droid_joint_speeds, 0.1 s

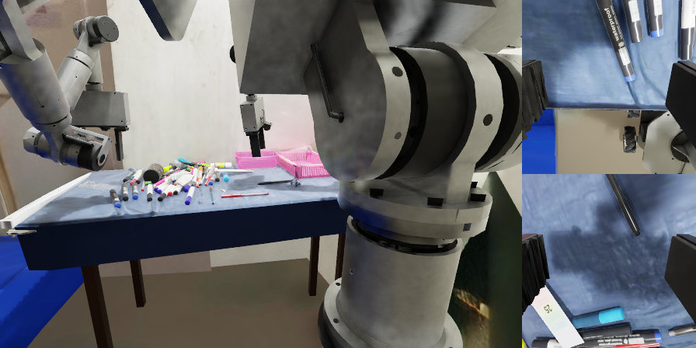R joints -133 -102 -37 34 120 -81 1, 444 5 124, 11 -16 -98, -90 40 -16, 72. L joints 16 68 -92 -113 -34 148 -40, 348 451 140, 0 3 -100, 0 -100 -3, 72. Camera -395 190 265, 94 -22 -26, -22 -97 0

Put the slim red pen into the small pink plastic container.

[0.04, 0.01, 0.07, 0.77, 0.06, 0.34, -0.05, 0.01, 0.00, 0.00, 0.00, 0.00, 0.00, 0.00, 0.00, 0.00]
